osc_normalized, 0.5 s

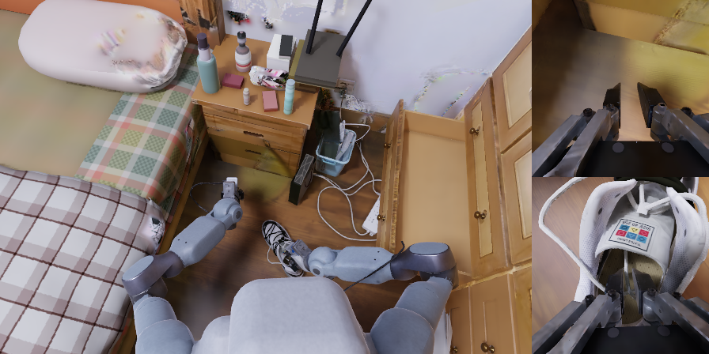R 358 -93 53, 25 28 -93, 70 -72 -3, 12. L 659 132 150, 67 -3 -74, -4 -100 0, 20. Camera 27 38 1448, 47 -3 -88, -5 -100 1

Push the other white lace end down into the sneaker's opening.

[-0.065, -0.040, 0.269, 0.000, -0.023, -0.108, 0.74, 0.000, 0.000, 0.000, 0.000, 0.000, 0.000, 0.61]
